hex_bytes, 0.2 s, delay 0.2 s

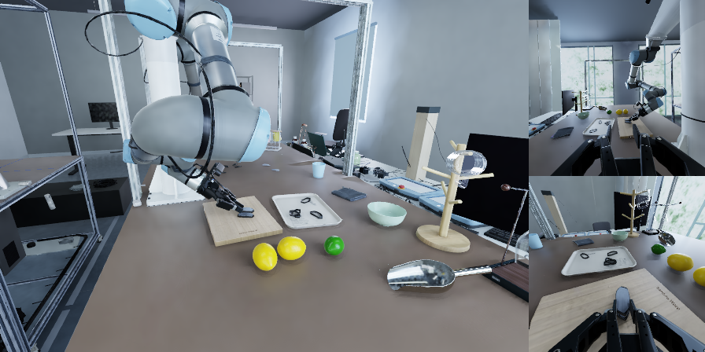R -95 410 876, 82 58 -1, -2 1 -100, 29. L -154 185 1447, 29 0 -96, -96 0 -29, 46. Camera 464, 0 31 95, 100 0 0

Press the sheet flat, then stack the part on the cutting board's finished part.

7EF7FE80B800800800FF08008008008008008007A6
